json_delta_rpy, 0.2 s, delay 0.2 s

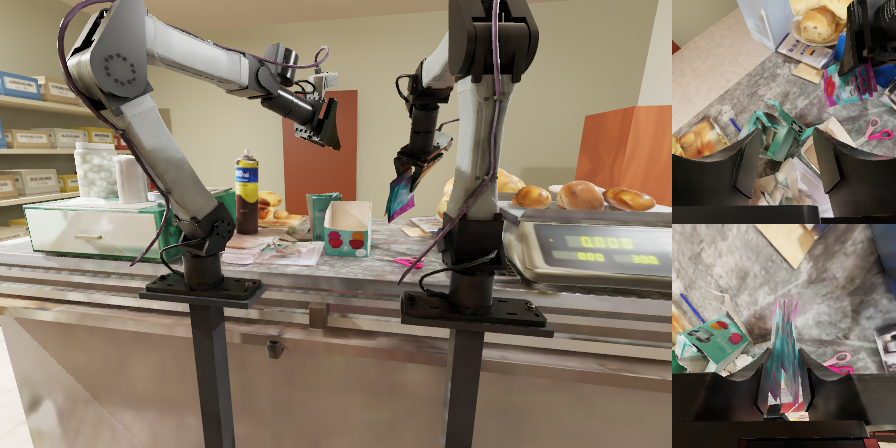R 351 -142 165, 49 4 -87, -50 -81 -32, 31. L 313 59 271, 74 -59 -32, -65 -74 -16, 60. Camera -476 -106 243, 96 18 -22, 18 -98 0

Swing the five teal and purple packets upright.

{"right": {"position": {"x": 20.2, "y": 10.9, "z": -3.7}, "rotation": {"roll": -6.0, "pitch": -7.0, "yaw": 6.4}, "grip": 0.00}, "left": {"position": {"x": 18.3, "y": 49.0, "z": 11.1}, "rotation": {"roll": 0.3, "pitch": 3.4, "yaw": 0.8}}}
